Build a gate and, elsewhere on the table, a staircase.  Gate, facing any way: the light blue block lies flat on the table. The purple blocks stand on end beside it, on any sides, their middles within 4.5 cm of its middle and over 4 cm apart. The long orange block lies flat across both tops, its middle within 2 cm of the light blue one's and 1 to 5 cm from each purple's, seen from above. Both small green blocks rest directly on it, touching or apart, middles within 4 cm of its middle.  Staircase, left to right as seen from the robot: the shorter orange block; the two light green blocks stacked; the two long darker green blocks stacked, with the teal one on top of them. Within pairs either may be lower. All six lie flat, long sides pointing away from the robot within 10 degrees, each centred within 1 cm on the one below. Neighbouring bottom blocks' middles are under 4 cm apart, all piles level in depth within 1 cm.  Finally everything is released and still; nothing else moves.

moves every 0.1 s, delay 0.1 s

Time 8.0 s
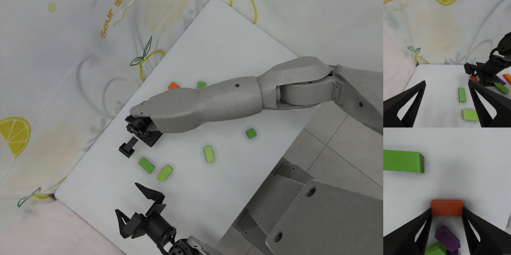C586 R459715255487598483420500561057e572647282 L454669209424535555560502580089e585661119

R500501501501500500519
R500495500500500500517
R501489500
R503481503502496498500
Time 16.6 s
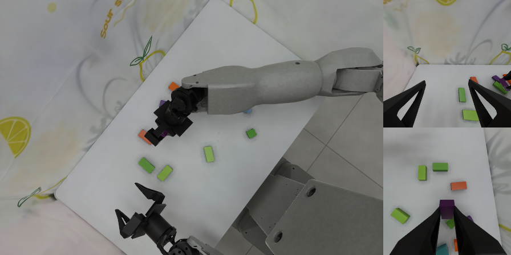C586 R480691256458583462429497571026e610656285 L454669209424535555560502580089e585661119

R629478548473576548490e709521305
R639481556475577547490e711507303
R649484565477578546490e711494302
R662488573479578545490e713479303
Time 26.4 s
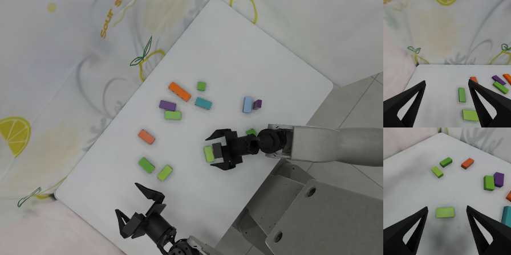C586 R514697239427566482480505598081e662659240 L454669209424535555560502580089e585661119

R498506496505497495500e491502517
R498504498504498497500e494501512
R499503500503499498500e496501508
R500502501e499500504
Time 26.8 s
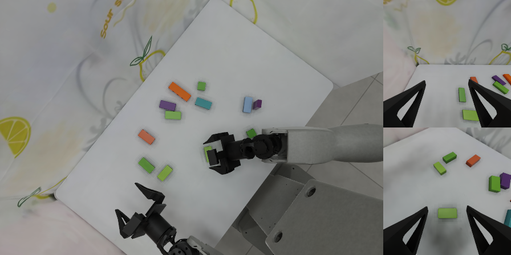C586 R514699238431571484478501597081e660660245 L454669209424535555560502580089e585661119

hold
hold
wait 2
R501506500
R501511500
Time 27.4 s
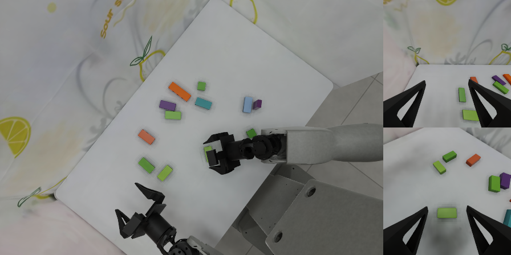C586 R514700238432572484478500597081e659660246 L454669209424535555560502580089e585661119

R501518500
R501522500
R500523500
R500521499
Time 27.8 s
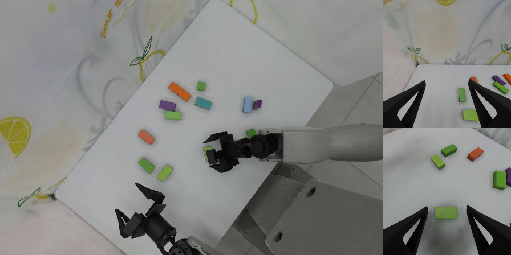C586 R514708239432572485477500597081e659660246 L454669209424535555560502580089e585661119

R500516498
R499512498
R499506498
R499503498
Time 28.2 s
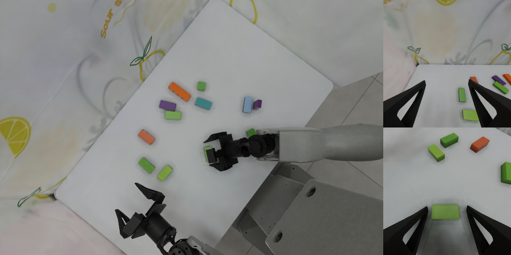C586 R515713239433572485477500597081e659660245 L454669209424535555560502580089e585661119

R498501499499499501460
R499502499499499501460
R499501499500500501460
R499499499500500500460
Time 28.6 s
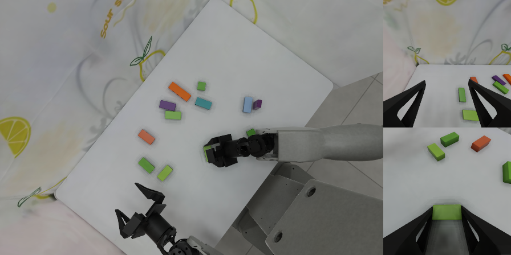C586 R514713239432572484477500597055e659660245 L454669209424535555560502580089e585661119

R499499498499500500460
R499500498499500500460
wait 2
R500494499
R499488499
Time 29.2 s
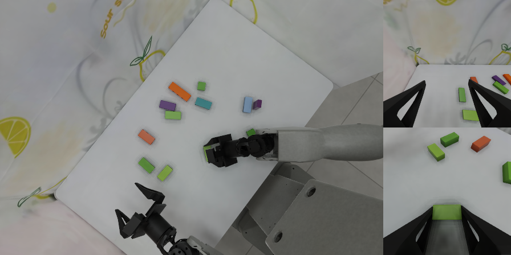C586 R514713239432572484477500597055e659660246 L454669209424535555560502580089e585661119

R496481501500498500490
R492477503500497501490
R480482510500493501490
R473490515500490501490
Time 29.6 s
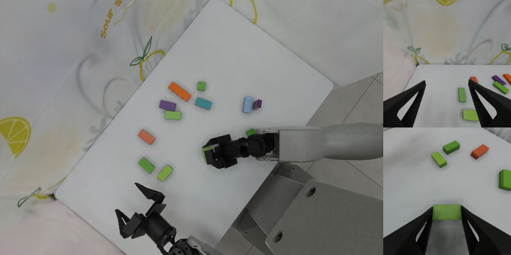C586 R510706238434571478470502595055e654661252 L454669209424535555560502580089e585661119

R460495524502486501490
R452496530502484501490
R441497533502479501490e430498560
R432498536501475501490e416493564
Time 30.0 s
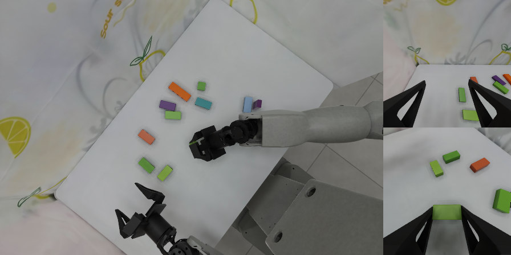C586 R498706243438571467454502589055e640662264 L454669209424535555560502580089e585661119

R423497541501472501490e404488565
R422497543502472501490e401484561
R428495542502474501490e407482554
R426494543502473500490e404478549
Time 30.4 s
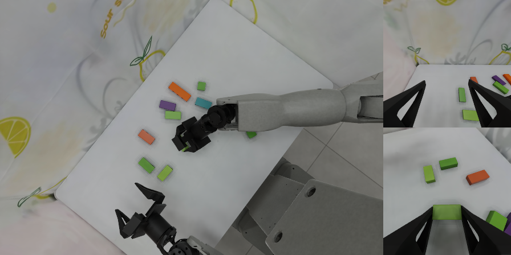C586 R486708250445571457439501580055e624661275 L454669209424535555560502580089e585661119

R424492542502473501490e400475544
R431495539502475501490e406475536
R438498536502478500490e415476528
R451499530502483500490e432480520
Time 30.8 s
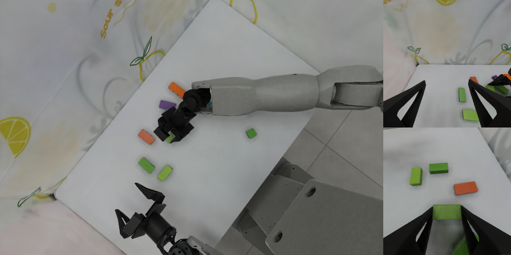C586 R472709257454571447426501567055e606657283 L454669209424535555560502580089e585661119

R464500523502488500490e450484513
R477499515501494501490e470490507
R489500506
R499505496
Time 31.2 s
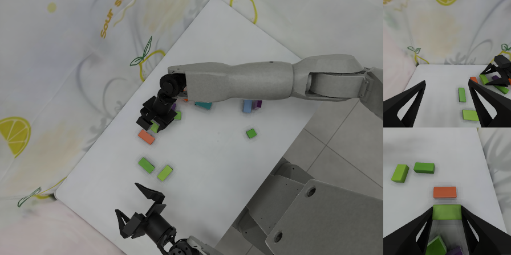C586 R463708262456572445421499561055e594654286 L454669209424535555560502580089e585661119

R503510494
R500508493
R496505492
R496505494
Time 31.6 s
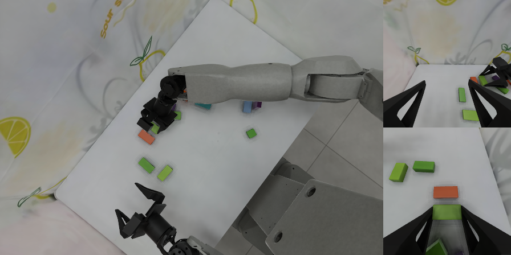C586 R464711261458572445421500561055e594654285 L454669209424535555560502580089e585661119

R497506496
R499505498
R500504499
hold
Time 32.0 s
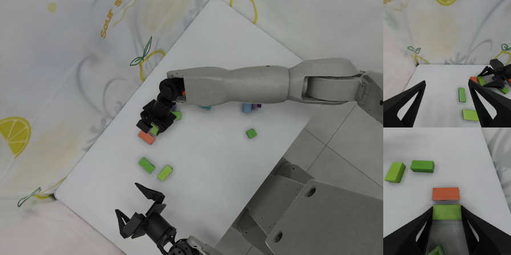C586 R463713260458572445421500561055e593654283 L454669209424535555560502580089e585661119

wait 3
R500499498
R500499497
R500500496
R500501495
R500500496
R501500498
hold
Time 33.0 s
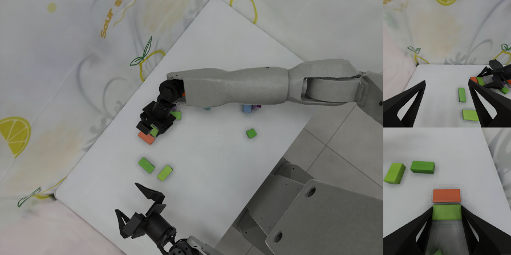C586 R463713259457571444421500561055e593655283 L454669209424535555560502580089e585661119

hold
hold
R501500500500500500519
R501501500500500500519
R500494500500500500518
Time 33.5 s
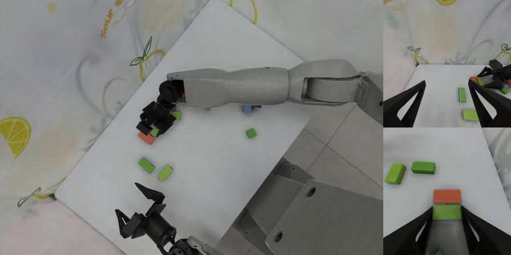C586 R463713258457571444420500561070e593655283 L454669209424535555560502580089e585661119

R500487500
R504476503503496498511
R510471508506492496510
R516473521514485493506
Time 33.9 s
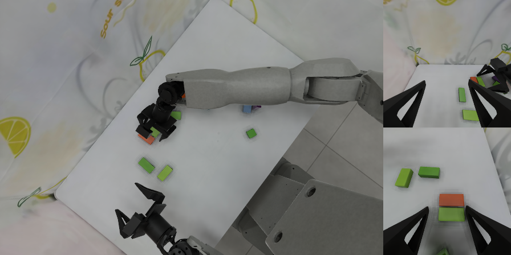C586 R466708256464574444417502556082e593652287 L454669209424535555560502580089e585661119

R520477528519479492500
R524486533523475492500
R526492535525473493500
R524500531523476496500
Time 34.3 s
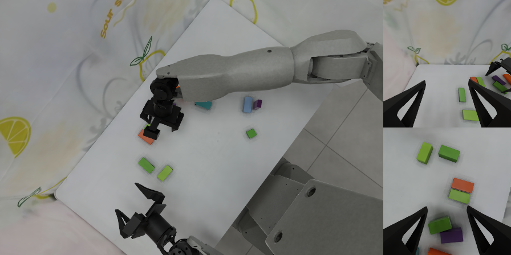C586 R478704267493593465402500521082e590642300 L454669209424535555560502580089e585661119

R520504525519480498500
R513505516512488499500
R508505509506493499500
R502501504502497500500
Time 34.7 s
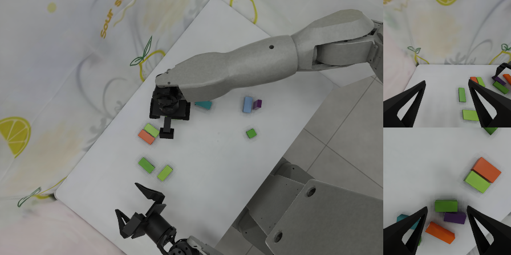C586 R483706271499597478400500506082e589637305 L454669209424535555560502580089e585661119

R500499503
R500499503
R500499503
R500499503
R500499502
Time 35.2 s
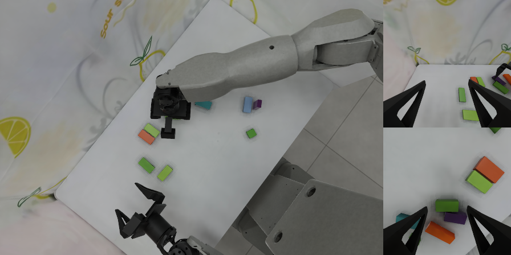C586 R483706272499598478400500505082e589637305 L454669209424535555560502580089e585661119

hold
hold
hold
R500504501
R500509501
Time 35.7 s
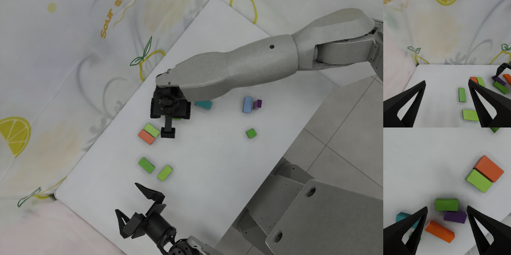C586 R483707272499598478400500504082e589637305 L454669209424535555560502580089e585661119

R501515500500501500500
R500518499
R501518498
R501516495
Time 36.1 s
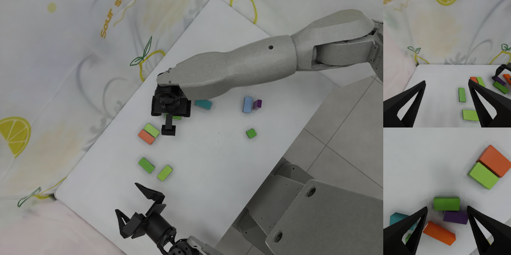C586 R484712274499598479400500506082e589637305 L454669209424535555560502580089e585661119

R500510495
R499505497
R499503498500500500460
R499503498500500500460
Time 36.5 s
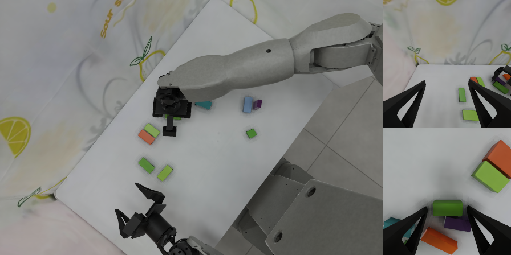C586 R484714274499598479400500505069e589638304 L454669209424535555560502580089e585661119

R499502497500500500460
R499502497500500500460
R499502497500500500460
R499502497500500500460
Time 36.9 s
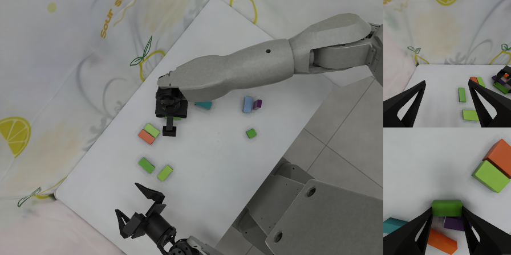C586 R484714274499598479400500505057e589638303 L454669209424535555560502580089e585661119

R500502498
R500502498
R501501499
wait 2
R500495499
R500489499499501500490
R495482498500508500490
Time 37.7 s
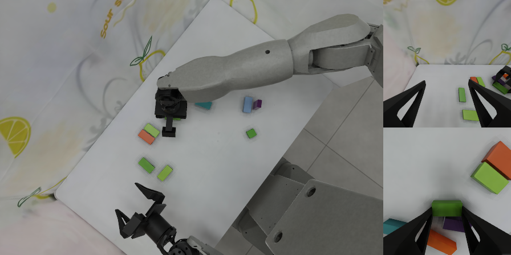C586 R483714273499598479400500505057e588638303 L454669209424535555560502580089e585661119

R489475498500515500490
R479479496500525501490
R474487492499532501490
R474499487499531501490
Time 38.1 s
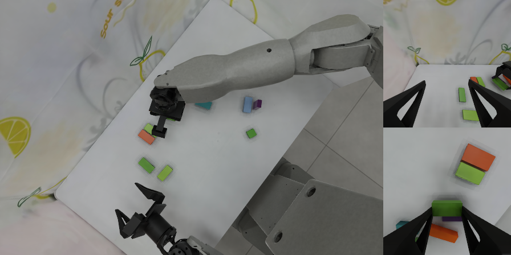C586 R476706273491598483408498538057e587640301 L454669209424535555560502580089e585661119

R480507483498527499490
R489508488498516499490
R494504494498507500490
R497502499
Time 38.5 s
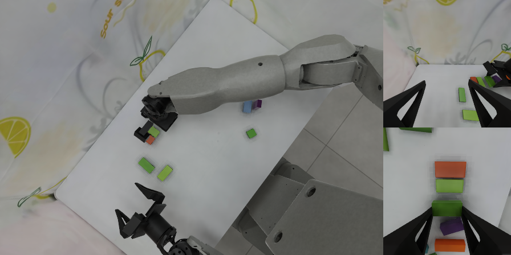C586 R471711266488598483419501559057e584645293 L454669209424535555560502580089e585661119

R496500505e500506492
R497501503e500507491
R498504498
R498505491
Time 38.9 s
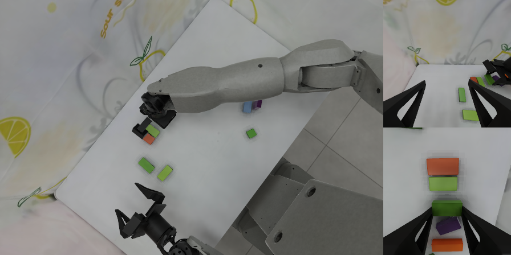C586 R470712269487598484421500561057e584647291 L454669209424535555560502580089e585661119

R495503492
R495502496
R496502499
R498502500
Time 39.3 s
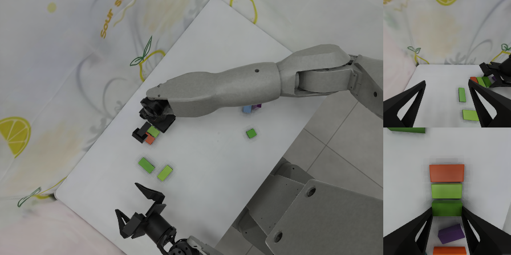C586 R469713267487598483420500561057e583648289 L454669209424535555560502580089e585661119

R499501501e501506492
Re501505492
R500500498
R501499498
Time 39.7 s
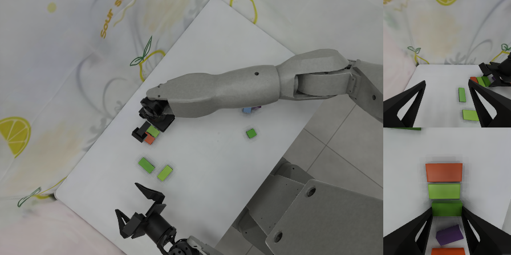C586 R469714268487598484421499561057e583649287 L454669209424535555560502580089e585661119

hold
hold
hold
hold
hold
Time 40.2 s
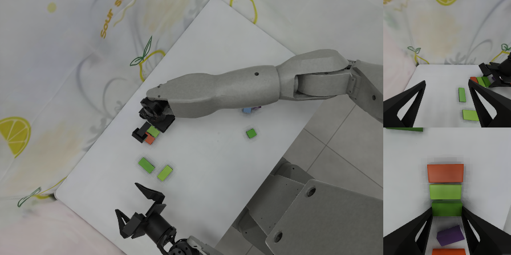C586 R469714267487598484420500561057e583649287 L454669209424535555560502580089e585661119

hold
R501500500
R501499498
R501499497
R501500497
hold
Re501503495
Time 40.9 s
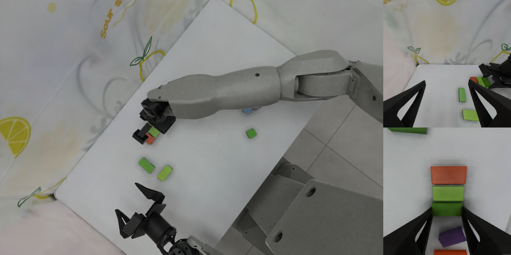C586 R470714266487598483420500560057e584650286 L454669209424535555560502580089e585661119

Re500503495
hold
hold
hold
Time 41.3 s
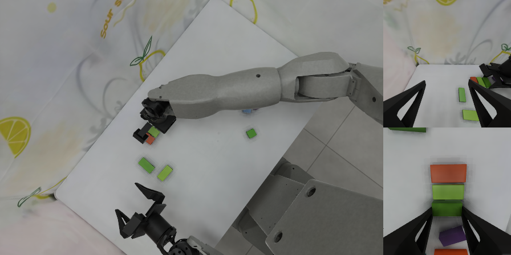C586 R470714266487598483421500561057e584650286 L454669209424535555560502580089e585661119

R499500499501500500519 L501499499
R499500500501500500519 L501497498
R499493500500500500518 L501490495501500501500
R498486502 L502483491
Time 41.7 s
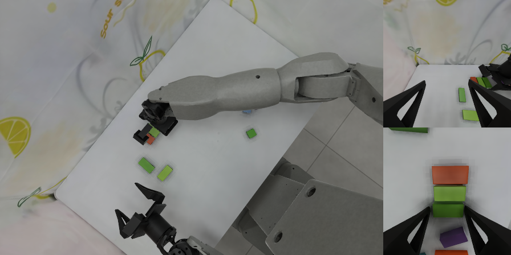C586 R470714265488598483420500560074e584650286 L454667209424535555560502580089e585660118

R500479499500497500500e501499503 L504472484502500502500e502493482
R499474497501495501500e499497504 L505465479503500503500e504491477
R500481489500487501507 L507454473503501505500
R502490481500480501507 L507447470503501505500
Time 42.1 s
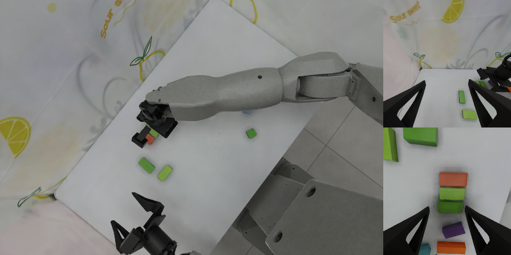C586 R470706261489598481415501553077e583649286 L455653202423529557559501580089e586658113

R505496473501471500500 L509440469504501506500
R505496467501465501500 L509438469504501506500
R504496460501459501500 L510441469503501505500
R502495456500456501500 L510443471503501505500
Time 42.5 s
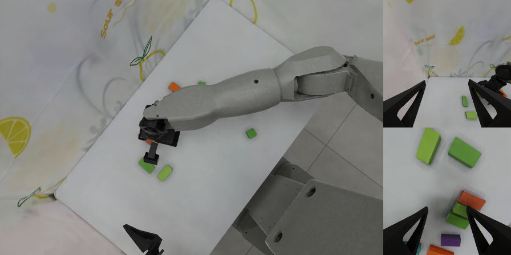C586 R475708249500598479400501507081e579647287 L457629189421519559560501580089e589655107

R501494452500455501500 L508450476503500505500
R501494453500456501500 L507457479503500504500
R501495460500461501500e469483497 L506469485502501502500
R500496465500465501500e470482498 L505478489502501501500
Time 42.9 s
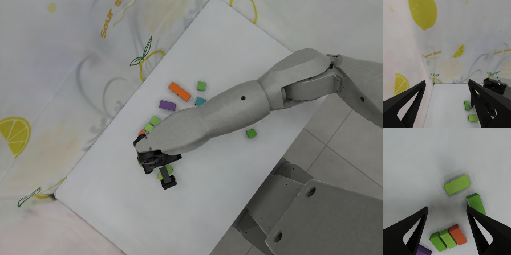C586 R479708227514597482418501442081e568643285 L459610180421511560560502580089e589653104

R497494477501474502500 L503488494
R494493485501482502500 L502494497
R497497492500490501500 L501498499
R499500497500495500500e490489505
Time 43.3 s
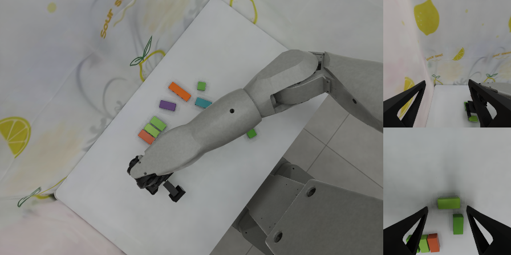C586 R478706220516598485434499425081e561639284 L460607178421511560560502580089e589653104

Re492489507
R497497504
R494495506
R497498504
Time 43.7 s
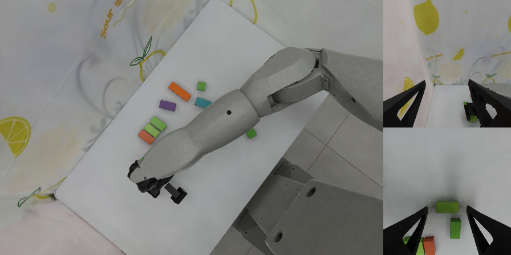C586 R479707219517598485435500424081e560637285 L460607179421511560560501580089e589653104

R498499503
R498499502
R499500502
R499500502
R499504502
R498508502
R499514501
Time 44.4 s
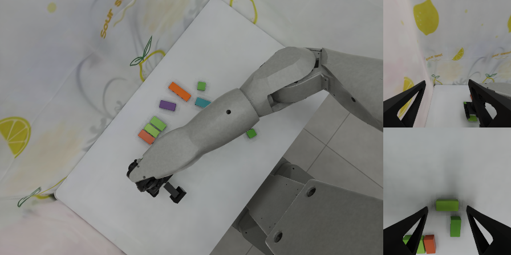C586 R477708221516598486434500425081e560637285 L460607179421511560560501580089e589653104

R500517500e496498498
R502517498e496498498
R502513497
R498506498
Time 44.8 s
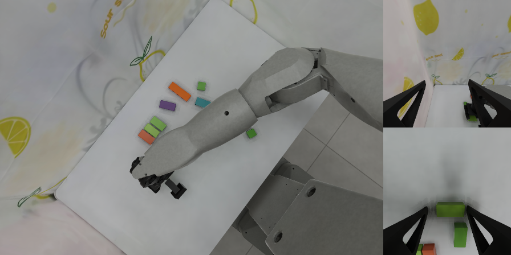C586 R478714222516598486434500425081e559637285 L460607179421511560560501580089e589653104

R499503498
R500502498500499500460
R500502498500499500460
R500501498500499500460
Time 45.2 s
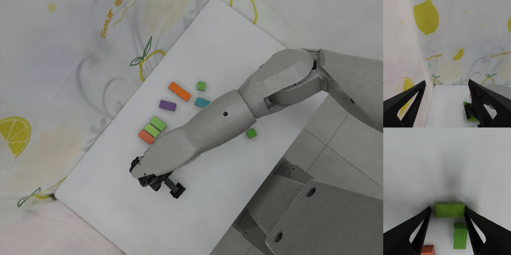C586 R478715222516598486434500425055e559637284 L460607179421511560560501580089e589653104

R500501498500499500460
R500500498500499500460
R500501498500500500460
hold
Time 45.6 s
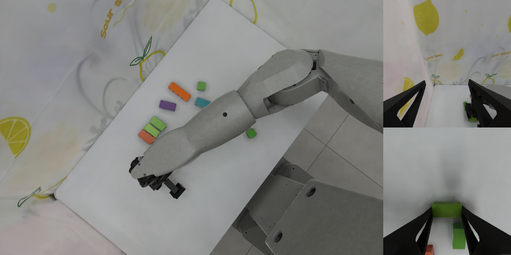C586 R477715221516598486434500425055e559637284 L460607179421511560560501580089e589653104

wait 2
R500494499
R500488500
R500481503500503500490
R498476507500507500490
R494481518500516500490
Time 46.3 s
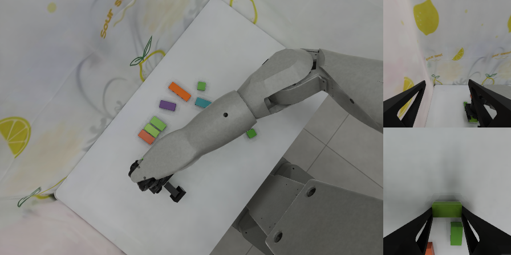C586 R477708220515598485430500429055e560636286 L460607179421511560560501580089e589653104

R493490526500522500490
R493496534500531500490e516498517
R493499538500538499490e520501517
R491498544500544499490
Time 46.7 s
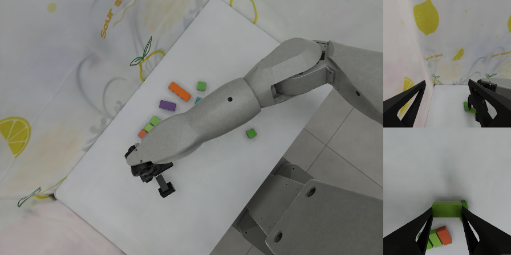C586 R473705231508598481408500460055e564636290 L460607179421511560560501580089e589653104

R488497547500547500490
R491499545500546499490
R494501542499544499490
R495501535499539499490
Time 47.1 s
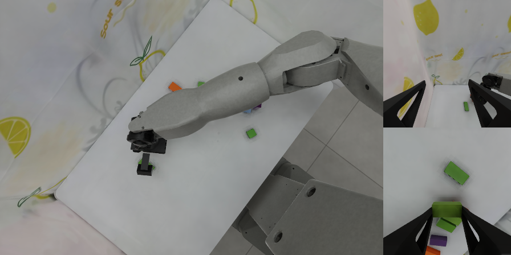C586 R466703249494598480403499524055e571639293 L460607179421511560560501580089e589653104

R496501530499533499490
R498505521499524499490
R499509515499517499490
R502515507499509499490
